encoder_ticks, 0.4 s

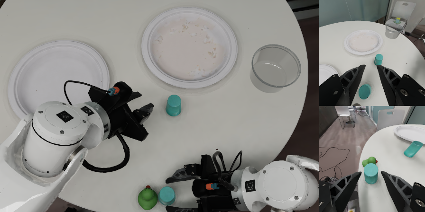R joints -111 -32 61 -128 15 23 24, 230 -25 45, 25 72 -64, 95 -33 0, 46. L joints 55 -50 -35 -108 -44 47 -10, 433 -32 117, 38 -63 -68, -86 -51 -1, 27. Camera 168 20 750, 35 -12 -93, -31 -95 0
787,1679,2742,588,2216,2312,2325,46,2673,1478,1648,824,1549,2577,1934,27

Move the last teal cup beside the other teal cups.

789,1677,2741,589,2217,2315,2327,0,2673,1478,1648,824,1549,2577,1934,26
